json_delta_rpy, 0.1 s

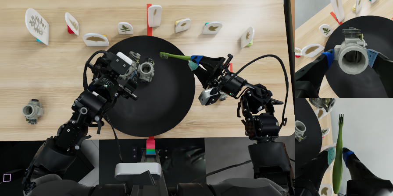R 324 -125 231, 58 80 -13, 40 -14 91, 13. L 317 68 207, 65 -36 -67, -59 -79 -15, 59. Camera 146 1 850, 12 1 -99, -2 -100 -1

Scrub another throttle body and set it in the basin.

{"right": {"position": {"x": -6.6, "y": 1.2, "z": -4.6}, "rotation": {"roll": 3.9, "pitch": 3.6, "yaw": 2.0}, "grip": 0.00}, "left": {"position": {"x": 7.1, "y": 5.7, "z": -12.8}, "rotation": {"roll": 2.3, "pitch": 5.5, "yaw": 0.1}, "grip": 0.19}}
